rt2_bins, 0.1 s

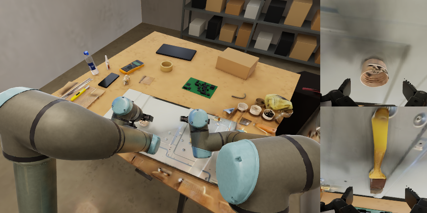R 711 35 72, 64 3 -77, -5 100 -1, 88. L 662 313 85, 56 -5 -83, 9 100 0, 88. Camera -21 73 882, 70 14 -70, 20 -98 0

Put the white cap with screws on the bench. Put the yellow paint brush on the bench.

0 132 128 122 128 128 128 0 131 128 122 128 128 128 0
